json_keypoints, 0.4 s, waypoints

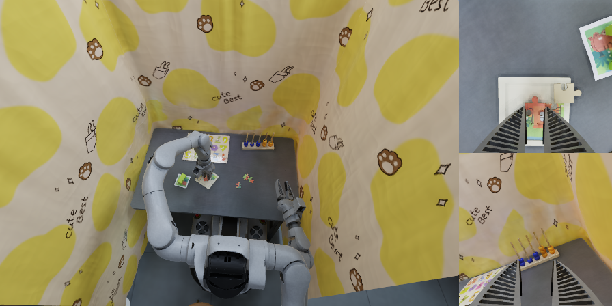R 426 -262 212, 97 16 -17, 7 -91 -41, 47. L 523 170 21, 0 0 -100, 49 87 0, 26. Camera -159 3 1384, 54 2 -84, 8 -100 2
{"right": {"points": [309.6, -280.7, 233.3, 423.9, -231.5, 226.3, 428.7, -292.4, 198.5]}, "left": {"points": [522.5, 169.6, 140.7, 534.1, 189.6, 20.8, 511.7, 149.8, 20.6]}}

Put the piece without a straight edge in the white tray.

{"right": {"points": [309.8, -280.6, 233.5, 424.0, -231.3, 226.6, 428.9, -292.3, 198.7]}, "left": {"points": [523.2, 169.2, 141.0, 538.3, 195.8, 21.0, 508.6, 142.9, 20.9]}}
